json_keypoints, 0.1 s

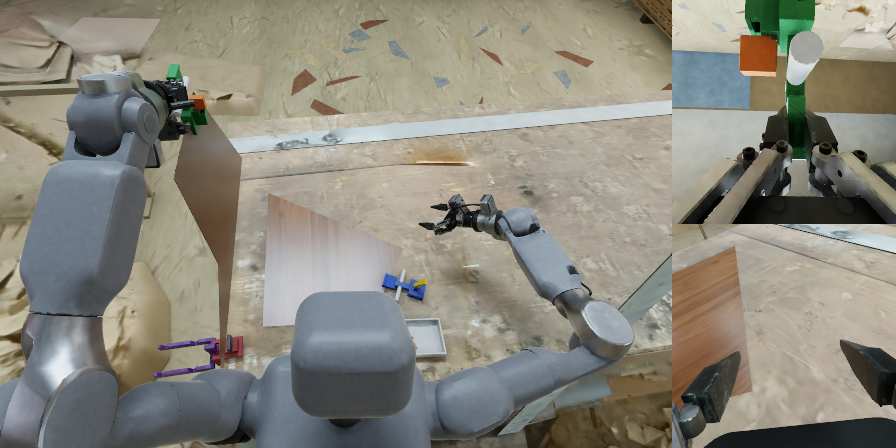R 622 -296 148, 49 69 -54, 82 -57 1, 87. L 541 341 689, 90 8 -43, -8 100 0, 12. Camera -113 31 1141, 57 -2 -82, 0 -100 2
{"right": {"points": [564.2, -378.3, 212.7, 578.7, -265.2, 147.3, 666.2, -326.6, 148.0]}, "left": {"points": [432.5, 331.5, 740.8, 539.3, 356.5, 689.4, 541.9, 324.7, 689.3]}}

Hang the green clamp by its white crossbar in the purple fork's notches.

{"right": {"points": [564.2, -378.4, 212.6, 578.8, -265.4, 147.3, 666.0, -326.5, 147.9]}, "left": {"points": [424.6, 361.9, 740.9, 531.9, 381.1, 689.5, 533.5, 361.1, 689.4]}}
